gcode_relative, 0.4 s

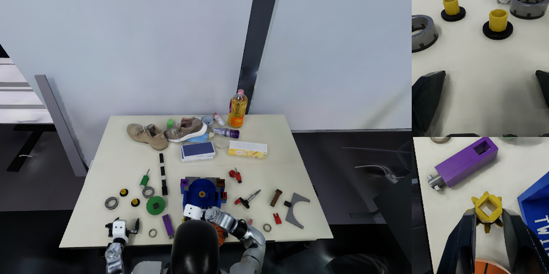R 239 52 59, 9 69 -72, 99 -12 1, 21. L 235 325 13, 93 7 -35, 6 -100 -5, 85. Camera -84 -17 987, 66 2 -75, 7 -100 3

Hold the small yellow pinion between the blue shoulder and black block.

T1 G91 G1 X0.0 Y0.3 Z0.4 A0.0 B0.0 C0.0 S0.0
